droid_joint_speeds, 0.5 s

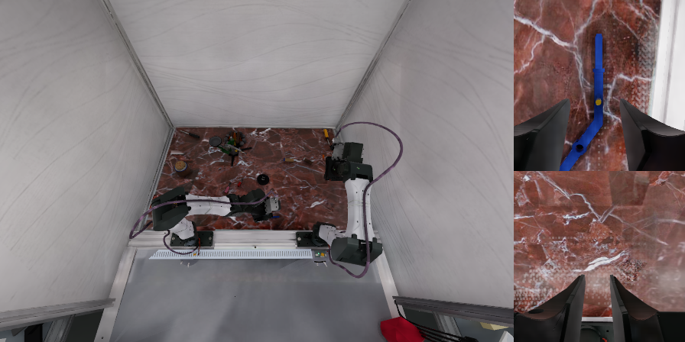R joints -10 62 70 -64 -6 -9, 239 -335 229, 57 1 -82, 1 -100 0, 23. L joints -70 89 44 0 11 11, 111 -56 61, 7 -72 -69, -100 -9 -1, 44. Camera -178 4 964, 51 -1 -86, 0 -100 1

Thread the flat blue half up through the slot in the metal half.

[0.00, 0.00, 0.00, 0.00, 0.00, 0.00, 0.74, -0.02, 0.10, -0.03, 0.15, -0.01, -0.02, 0.50]
